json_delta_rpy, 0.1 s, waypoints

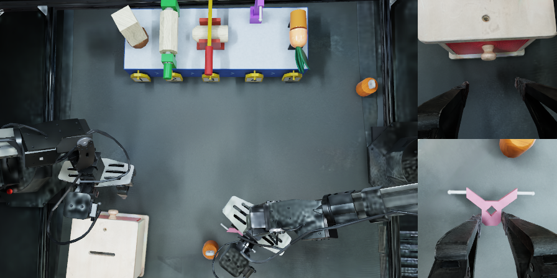R -147 -76 47, -27 19 -94, 60 80 -1, 23. L -66 238 86, -57 5 -82, 7 100 1, 57. Camera -5 -37 868, 8 6 -99, 0 -100 -6

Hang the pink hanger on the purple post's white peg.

{"right": {"position": {"x": 0.1, "y": 1.5, "z": 4.9}, "rotation": {"roll": 0.4, "pitch": 0.6, "yaw": -1.0}, "grip": 0.22}, "left": {"position": {"x": 0.7, "y": 0.0, "z": 1.0}, "rotation": {"roll": 0.0, "pitch": -0.1, "yaw": -0.2}, "grip": 0.94}}
